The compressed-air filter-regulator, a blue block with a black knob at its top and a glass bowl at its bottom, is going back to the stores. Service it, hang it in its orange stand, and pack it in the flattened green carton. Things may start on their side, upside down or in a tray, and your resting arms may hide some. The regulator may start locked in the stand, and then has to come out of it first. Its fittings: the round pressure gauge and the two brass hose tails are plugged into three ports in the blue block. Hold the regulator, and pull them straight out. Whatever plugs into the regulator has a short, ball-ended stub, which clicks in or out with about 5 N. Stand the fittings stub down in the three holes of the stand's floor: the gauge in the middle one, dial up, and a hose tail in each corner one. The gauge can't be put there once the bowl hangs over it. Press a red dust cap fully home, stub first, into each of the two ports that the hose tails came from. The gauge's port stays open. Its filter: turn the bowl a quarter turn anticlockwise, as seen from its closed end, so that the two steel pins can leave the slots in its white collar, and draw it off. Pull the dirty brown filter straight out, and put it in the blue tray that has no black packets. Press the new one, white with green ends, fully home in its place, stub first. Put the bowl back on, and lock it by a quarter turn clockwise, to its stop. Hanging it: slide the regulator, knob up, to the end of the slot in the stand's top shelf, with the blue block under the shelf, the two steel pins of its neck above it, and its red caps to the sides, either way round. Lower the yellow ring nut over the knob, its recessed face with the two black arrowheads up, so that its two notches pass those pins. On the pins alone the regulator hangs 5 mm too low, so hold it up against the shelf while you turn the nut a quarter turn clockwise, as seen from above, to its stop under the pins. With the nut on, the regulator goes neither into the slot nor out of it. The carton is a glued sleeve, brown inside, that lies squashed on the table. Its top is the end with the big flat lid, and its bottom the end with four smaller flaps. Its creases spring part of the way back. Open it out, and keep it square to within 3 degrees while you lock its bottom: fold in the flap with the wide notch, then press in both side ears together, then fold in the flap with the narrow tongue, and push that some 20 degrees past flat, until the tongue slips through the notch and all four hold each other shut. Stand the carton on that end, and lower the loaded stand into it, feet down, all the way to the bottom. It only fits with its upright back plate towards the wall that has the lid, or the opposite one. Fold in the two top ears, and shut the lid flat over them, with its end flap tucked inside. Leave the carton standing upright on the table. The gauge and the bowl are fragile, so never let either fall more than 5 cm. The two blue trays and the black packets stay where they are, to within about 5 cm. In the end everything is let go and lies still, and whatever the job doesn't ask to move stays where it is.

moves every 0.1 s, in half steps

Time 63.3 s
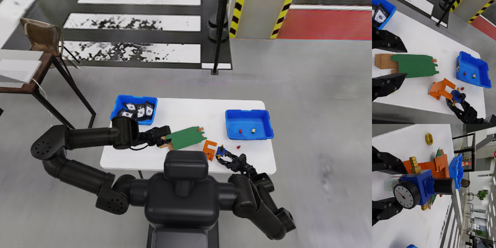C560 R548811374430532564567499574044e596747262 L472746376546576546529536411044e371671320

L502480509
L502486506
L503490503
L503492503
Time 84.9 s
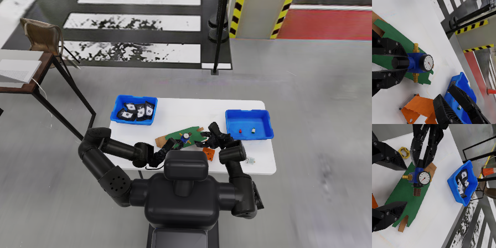C560 R511783388434561544561510578066e570765287 L488794387550556566573514433025e387707343

R472500507504506512500
R481502505502504509500
R478498508503504510500e490502490
R475500505503504510500e494502489
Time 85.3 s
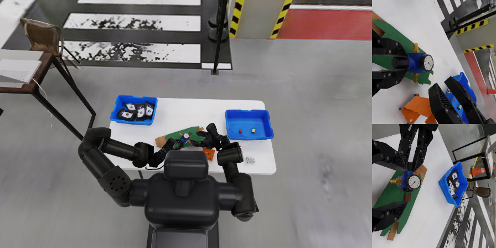C560 R505782390430554547562513577066e565766284 L488794387550556566573514433025e387707343

R484502505502504506500
R485502504502502506500
R487500503502502506500
R488502502e506498495
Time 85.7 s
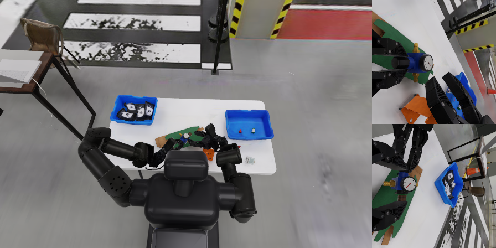C560 R502782391429550549563514576066e563767283 L488794387550556566573514433025e387707343

R490500503501504504500e513498497
R490500503501502504500
R493504501
R497502500
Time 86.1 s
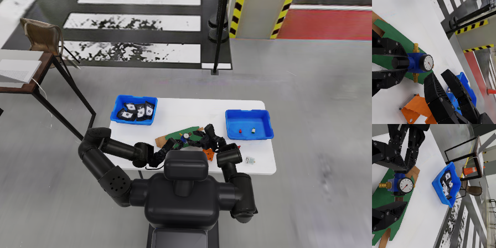C560 R500781391428548550563515576066e564767283 L488794387550556566573514433025e387707343

Re509498498
Re510498497
hold
hold
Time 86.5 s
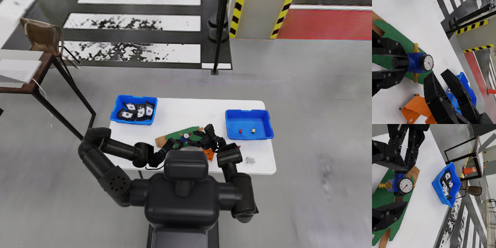C560 R500781391428548550564516576066e564766283 L488794387550556566573514433025e387707343

hold
hold
R486510509
R474518519
R468522521502502499500
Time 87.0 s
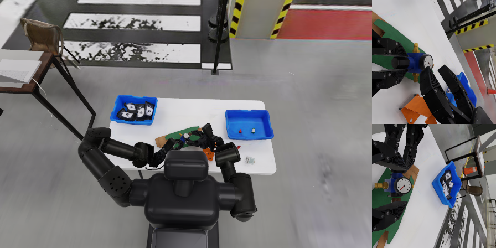C560 R497784394429548551564515575066e563767285 L488794387550556566573514433025e387707343

R472518520e504498520
R478514511e516496520
R494506505499498498460
R498502501499498498460
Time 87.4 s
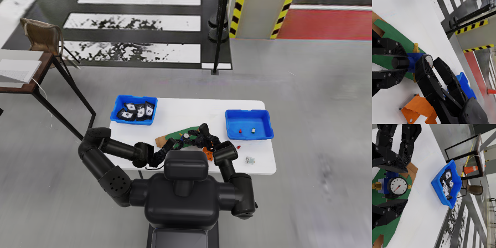C560 R493786396429549551564515575048e564766287 L488794387550556566573514433025e387707343

R501500502500500500460
R500502500500500500462
R500502500500500500462
R500502500500500500462
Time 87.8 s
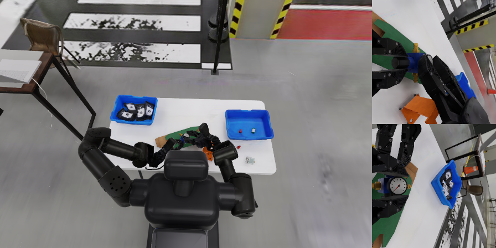C560 R493786396429549551564515575039e564766288 L488794387550556566573514433025e387707343

R503496500
R503490500
R504484502
R504480502
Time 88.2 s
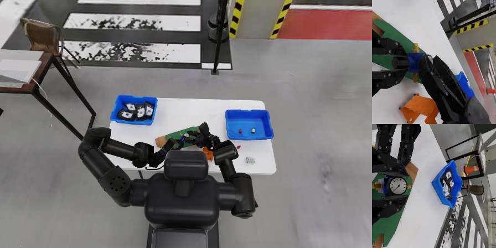C560 R494785396429550551564515575039e565766288 L488794387551556566573513433025e387707343

R504472502e521494514
R507466502e524492517 L498502501
R504476502
R504490505
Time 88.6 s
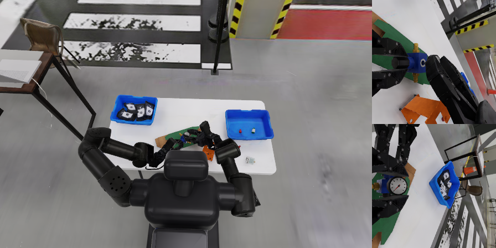C560 R494780396429549551564515575039e568765290 L488794387550556566573514433025e387707343

R503498503
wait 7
R527502489500494497490
R554506474502488493490
R570510472502486490490
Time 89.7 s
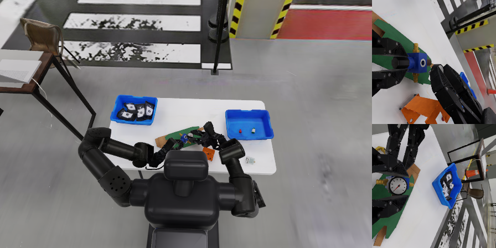C560 R501781393427550547560512579039e574763289 L488794387550556566573514433025e387707343

R540508480501490494490
R543512483501492494490
R553518473501486494490
R568526473501486492490
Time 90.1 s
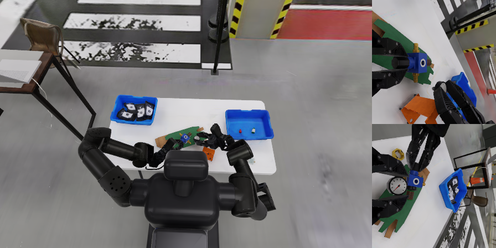C560 R511783388426553541553508585039e584759285 L488794387550556566573514433025e387707343

R542518481501492494490
R539524481501494494490
R547532475501488494490
R561544471499488493490
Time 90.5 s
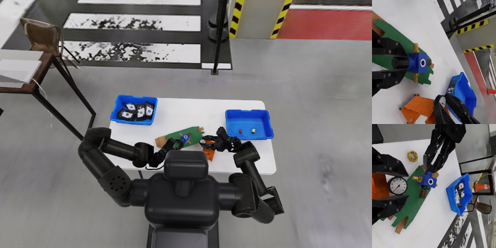C560 R520787384425555536546505589039e591755281 L488794387550556566573514433025e387707343

R537530482499494496490
R536538484499494496490
R549556475498490491490
R566576470494492489490
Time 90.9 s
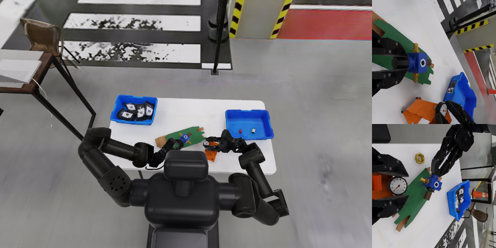C560 R525787383422553534539499592039e595752279 L488794387550556566573514433025e387707343

R554574474490500490490
R500500500500500500490
R500500500500500500490
R509518492
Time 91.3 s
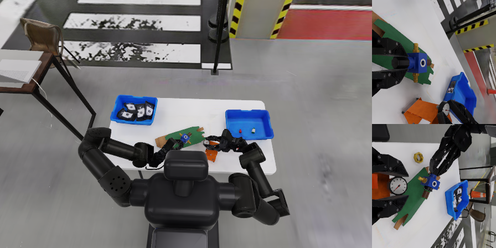C560 R525787383422552534538498592039e595752279 L488794387550556566573514433025e387707343

R503510495
hold
hold
R500474497
R500446497
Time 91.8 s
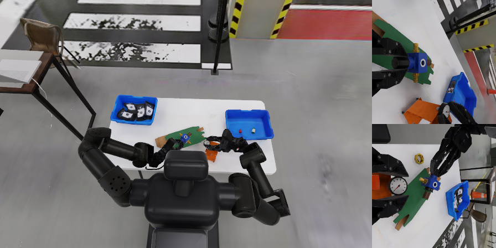C560 R525784382422553533538499592039e596751279 L488794387550556566573514433025e387707343

R527450489500498497490
R553470480499496496490
R547488482
R547498482498498494490
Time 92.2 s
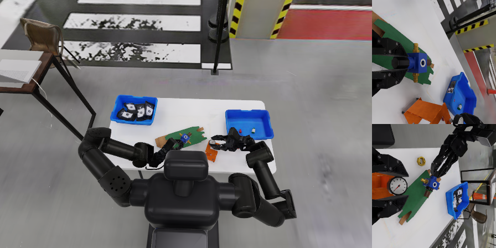C560 R534778379422555531536498593039e600747276 L488794387550556566573514433025e387707343

R557506472495496494490
R565508475495498494490
R565514475496498495490
R565518473498496494490
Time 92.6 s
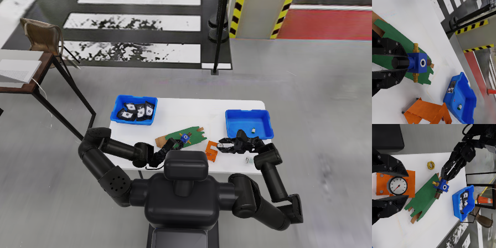C560 R546780374424558527533499594039e604742272 L488794387550556566573514433025e387707343

R561520473495498494490
R537544485
R515566493
R502572493
